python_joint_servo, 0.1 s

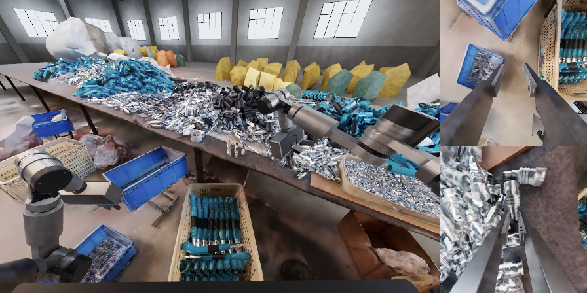R joints 4 95 13 -29 -115 -113 -9, 623 -318 25, -6 -34 -94, -62 75 -23, 11. L joints -120 -83 109 -135 -19 144 -32, 473 395 -56, 28 0 -96, 0 -100 0, 27. Torso joints 164. Base. Camera 137 0 448, 83 -1 -56, -1 -100 1
right.servo_j([0.073, 1.653, 0.231, -0.511, -2.010, -1.978, -0.152])
right.gripper.move(0.011)
left.servo_j([-2.086, -1.447, 1.897, -2.352, -0.325, 2.510, -0.557])
left.gripper.move(0.027)
torso.move(0.164)
base.move(0.000, 0.000, 0.000)

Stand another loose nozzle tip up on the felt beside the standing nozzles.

right.servo_j([0.134, 1.687, 0.257, -0.439, -2.010, -1.986, -0.236])
right.gripper.move(0.000)
left.gripper.move(0.028)
